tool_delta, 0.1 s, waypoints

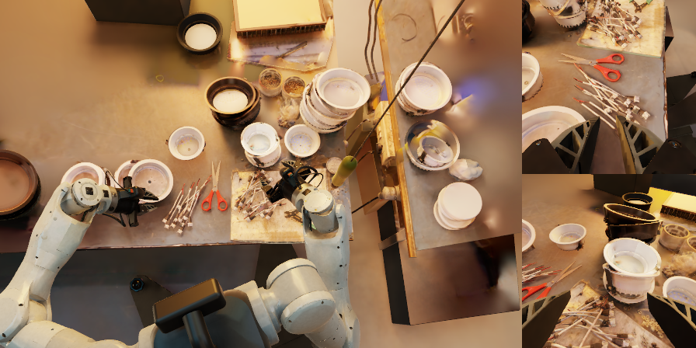R 37 1212 392, -50 60 63, 78 -1 63, 80. L -327 1249 309, 60 79 13, 22 0 -98, 17. Camera 1377, 0 95 31, 100 0 0

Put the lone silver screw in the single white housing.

R488493516500500500500 L500500500500500500501
